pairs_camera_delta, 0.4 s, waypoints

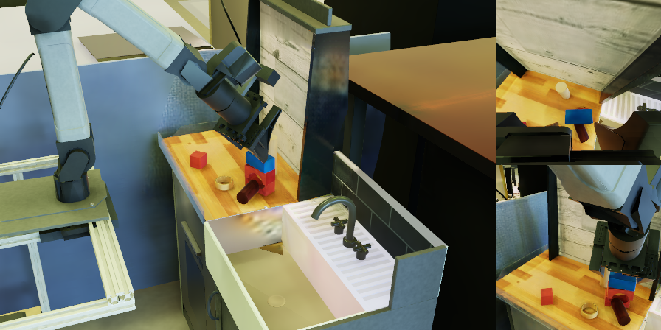R 6 -28 1239, 54 43 73, 63 38 -68, 73. Camera 761, 0 -88 -48

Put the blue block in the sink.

position x=+14 y=+17 z=+16 rotation rx=+0.0 ry=+0.0 rz=-0.2
